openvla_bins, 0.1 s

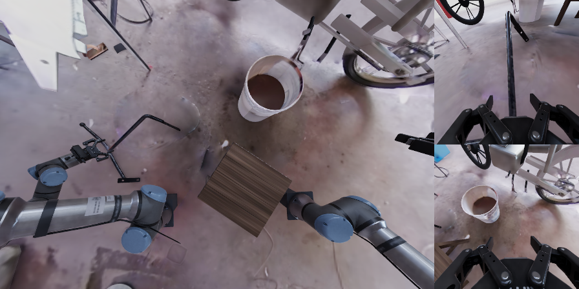R 555 -24 345, -3 -42 91, 100 -3 1, 88. L -731 4 827, 52 -45 72, 56 82 11, 88. Camera 941, 2 -4 -100

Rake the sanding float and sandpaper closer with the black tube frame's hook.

128 128 128 128 128 128 255 129 127 131 128 128 128 179
